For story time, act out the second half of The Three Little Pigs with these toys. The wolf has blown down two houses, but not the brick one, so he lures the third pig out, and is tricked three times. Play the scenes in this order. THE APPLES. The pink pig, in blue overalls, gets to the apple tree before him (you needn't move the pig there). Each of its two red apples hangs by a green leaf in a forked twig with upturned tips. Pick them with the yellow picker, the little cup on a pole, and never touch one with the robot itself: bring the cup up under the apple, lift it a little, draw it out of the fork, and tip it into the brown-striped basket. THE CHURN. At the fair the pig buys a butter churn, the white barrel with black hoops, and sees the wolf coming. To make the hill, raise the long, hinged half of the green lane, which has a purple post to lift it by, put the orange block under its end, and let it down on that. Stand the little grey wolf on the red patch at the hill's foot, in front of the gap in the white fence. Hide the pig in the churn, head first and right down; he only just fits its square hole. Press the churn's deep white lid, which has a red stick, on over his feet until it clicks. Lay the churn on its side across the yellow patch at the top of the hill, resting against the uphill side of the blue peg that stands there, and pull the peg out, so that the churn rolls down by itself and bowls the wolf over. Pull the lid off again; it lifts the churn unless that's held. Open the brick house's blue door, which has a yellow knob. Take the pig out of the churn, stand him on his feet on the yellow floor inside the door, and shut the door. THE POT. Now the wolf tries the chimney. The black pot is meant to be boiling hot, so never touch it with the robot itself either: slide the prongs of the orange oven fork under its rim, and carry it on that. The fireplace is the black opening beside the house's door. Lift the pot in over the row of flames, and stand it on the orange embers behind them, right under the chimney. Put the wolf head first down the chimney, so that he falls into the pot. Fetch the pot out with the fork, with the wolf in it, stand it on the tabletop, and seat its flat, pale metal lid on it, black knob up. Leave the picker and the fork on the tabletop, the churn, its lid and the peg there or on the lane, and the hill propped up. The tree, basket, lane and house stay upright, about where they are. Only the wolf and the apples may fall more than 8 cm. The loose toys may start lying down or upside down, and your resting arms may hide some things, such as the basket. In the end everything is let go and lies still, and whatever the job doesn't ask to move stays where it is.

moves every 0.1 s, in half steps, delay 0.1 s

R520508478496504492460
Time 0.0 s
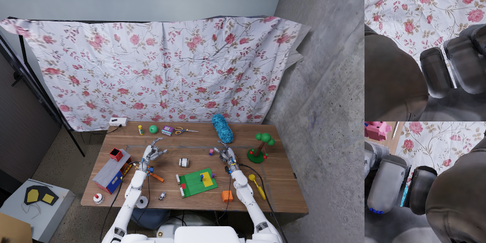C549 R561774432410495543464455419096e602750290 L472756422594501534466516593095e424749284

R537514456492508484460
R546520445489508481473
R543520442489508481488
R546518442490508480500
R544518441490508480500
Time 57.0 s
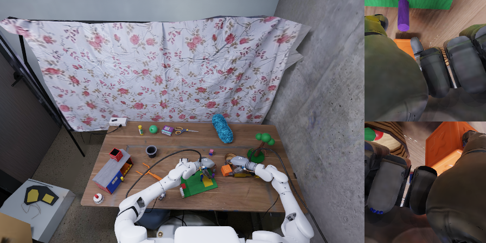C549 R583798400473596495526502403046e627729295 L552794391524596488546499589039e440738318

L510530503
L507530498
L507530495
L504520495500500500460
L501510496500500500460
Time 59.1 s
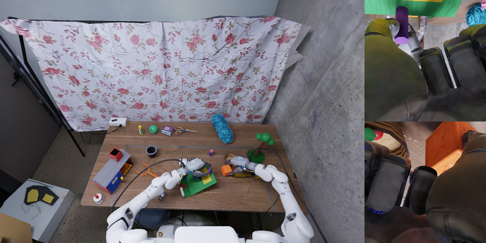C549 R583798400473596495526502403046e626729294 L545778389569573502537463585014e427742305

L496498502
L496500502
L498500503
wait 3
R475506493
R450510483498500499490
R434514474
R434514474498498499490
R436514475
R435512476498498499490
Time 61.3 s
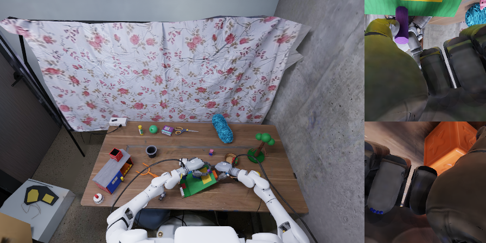C549 R557803392475597494527501404077e623736287 L545778389569573502537463585014e427742305

hold
R515486504
R528470507
R548460517
R557460522
R551470520
R536480516
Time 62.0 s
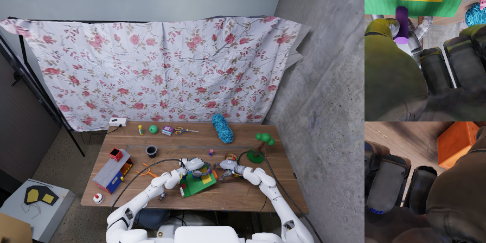C549 R567797394475597493527500404077e626733288 L545778389569573502537463585014e427742305

R523486510
R518488509
R518488509
R517490508
R517490508
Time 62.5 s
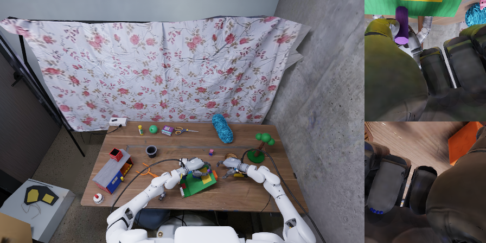C549 R570795395475597493527500404077e627731289 L545778389569573502537463585014e427742305

R517488508
R512490507
R508492506
R503494502
R503496502
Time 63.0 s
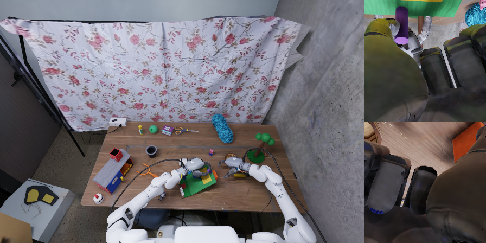C549 R573794396475597493527500404077e627730289 L545778389569573502537463585014e427742305

R503496502
R502496501
R502496501
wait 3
L510514503497500510490
L519524505494500518490
L522522502494500518490
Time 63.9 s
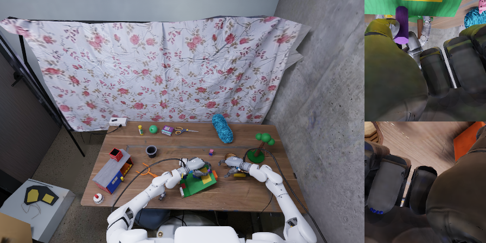C549 R573794396475597494527501404077e628730289 L546781390564577501539467586014e428742306

L516514500497500510490
L512510497498502509490
L512510497498502509490
L513510500498502509490
L513510500497502508490
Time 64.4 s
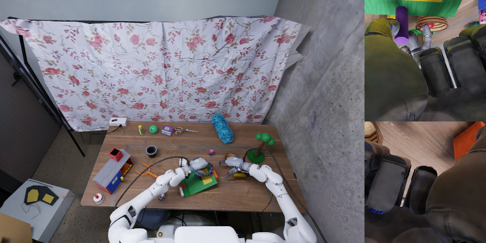C549 R573794396475597494527501404077e628730289 L549785390556583499541474587014e431741308

L508504499
L508504499499500504490
L510506500498500506490
L508504499
L507500498500500503532
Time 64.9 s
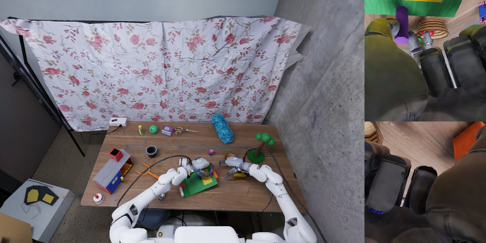C549 R573794396475597494527501404077e628730289 L550787391552586497543477588014e432741310

L505500497500500500532
L505498497500502500521
L507498495
L505498497
L504500495
